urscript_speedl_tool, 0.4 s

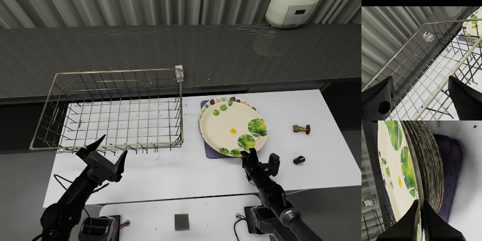R 264 772 250, -11 57 81, 7 82 -57, 3. L -214 562 204, 30 30 91, 67 62 -42, 78. Camera 865, 0 88 47, 100 0 0

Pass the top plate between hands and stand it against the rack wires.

speedl(in_tool([0.008, -0.112, -0.015, 0.19, 0.02, 0.16]), a=5) # right
rq_move(255) # right
speedl(in_tool([0.032, -0.011, 0.023, -0.10, 0.03, 0.14]), a=5) # left
rq_move(59) # left
